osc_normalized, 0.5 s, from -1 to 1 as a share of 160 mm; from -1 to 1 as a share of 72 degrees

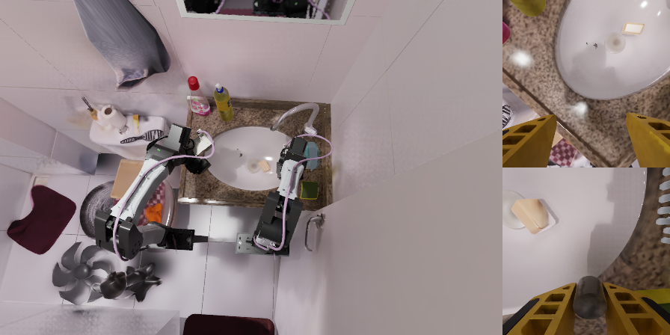R 282 -281 187, 7 -8 -99, -1 -100 8, 24. L 305 68 292, 29 -29 -91, -71 -70 0, 69. Camera 15 -142 1248, 26 1 -97, 6 -100 0

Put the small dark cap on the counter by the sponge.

[0.001, -0.001, 0.003, -0.001, -0.002, 0.002, 1.00, 0.000, 0.000, 0.000, 0.000, 0.000, 0.000, -0.49]
